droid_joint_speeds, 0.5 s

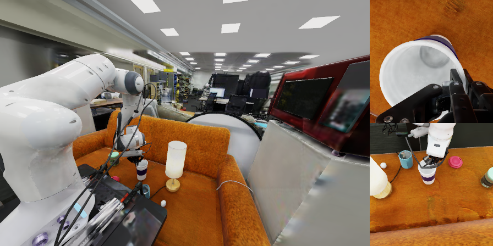R joints 10 58 4 -119 -50 170 30, 436 154 147, -3 -10 -99, -52 85 -7, 7. Camera -65 -427 817, 87 33 -35, 39 -92 10

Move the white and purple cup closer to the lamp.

[0.02, 0.07, -0.02, 0.05, 0.00, 0.02, 0.00, 1.00]
